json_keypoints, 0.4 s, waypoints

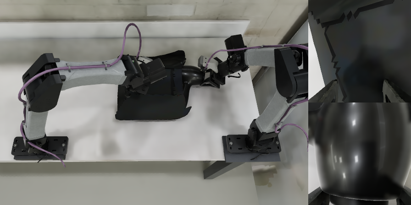R 287 -237 44, 8 62 -78, 99 -16 -2, 62. L 235 47 104, 47 5 -88, -31 -93 -22, 43. Camera -228 -2 942, 41 -2 -91, -2 -100 2
{"right": {"points": [277.4, -311.6, 137.9, 246.8, -230.9, 45.0, 327.8, -243.9, 43.3]}, "left": {"points": [178.7, 40.7, 210.1, 225.3, 17.8, 97.5, 244.7, 75.8, 111.2]}}

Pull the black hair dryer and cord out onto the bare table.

{"right": {"points": [278.9, -241.0, 144.6, 271.8, -159.6, 52.8, 323.3, -172.1, 53.0]}, "left": {"points": [124.7, -16.5, 210.7, 197.6, -22.0, 114.2, 195.1, 9.5, 115.8]}}
